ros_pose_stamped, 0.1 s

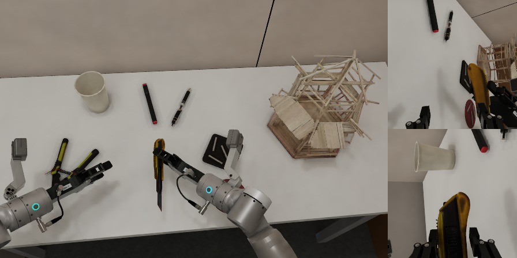R 518 96 106, 59 74 -33, -5 -37 -93, 40. L 479 239 109, 61 -68 -40, 2 -49 87, 61. Camera 181 21 870, 48 0 -88, 1 -100 1
right_pose: {position: {x: 0.5180, y: 0.0960, z: 0.1056}, orientation: {x: -0.790, y: 0.197, z: -0.242, w: 0.528}}
right_gripper: {position: 0.0402}
left_pose: {position: {x: 0.4787, y: 0.2394, z: 0.1090}, orientation: {x: 0.819, y: 0.172, z: 0.275, w: 0.473}}
left_gripper: {position: 0.0613}

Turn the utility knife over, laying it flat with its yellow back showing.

right_pose: {position: {x: 0.5148, y: 0.1040, z: 0.1127}, orientation: {x: -0.721, y: 0.253, z: -0.211, w: 0.610}}
right_gripper: {position: 0.0000}
left_pose: {position: {x: 0.4639, y: 0.1945, z: 0.1136}, orientation: {x: 0.744, y: 0.227, z: 0.250, w: 0.577}}
left_gripper: {position: 0.0623}
